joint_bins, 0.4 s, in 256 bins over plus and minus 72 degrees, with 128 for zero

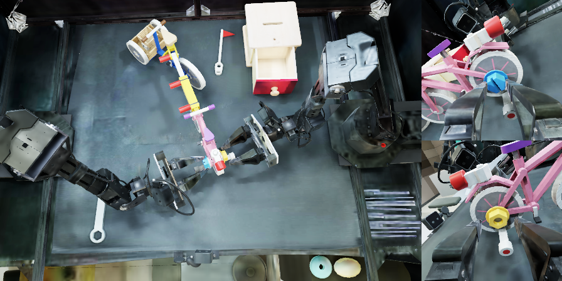R joints -6 30 62 -26 -93 16, -62 -75 72, -36 93 0, 89 34 -30, 44. L joints -32 35 36 -56 -78 46, -87 -5 73, 36 -93 -2, -82 -31 -48, 23. Camera -290 -27 914, 30 0 -95, -3 -100 -1

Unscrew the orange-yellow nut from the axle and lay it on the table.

129 128 128 129 128 128 0 128 128 128 128 128 128 0
